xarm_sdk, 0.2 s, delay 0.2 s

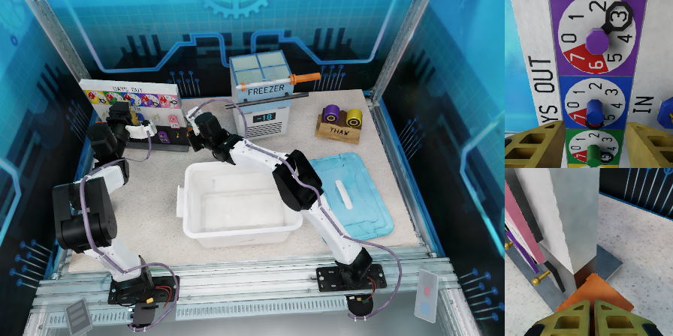R 500 170 111, 70 54 -47, 61 -79 -1, 0. L 494 349 243, 99 -13 0, 0 0 -100, 41. Camera -183 2 945, 53 -3 -85, -5 -100 0
right.set_servo_cartesian([500.4, 170.3, 110.6, -179.4, -61.8, 37.1])
right.set_gripper_position(0)
left.set_servo_cartesian([494.3, 348.9, 243.4, -89.9, -0.2, -97.6])
left.set_gripper_position(375)

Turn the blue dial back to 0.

right.set_servo_cartesian([499.5, 169.0, 104.9, -179.9, -60.3, 37.6])
left.set_servo_cartesian([511.4, 348.5, 242.9, -90.0, -0.1, -97.5])
left.set_gripper_position(386)
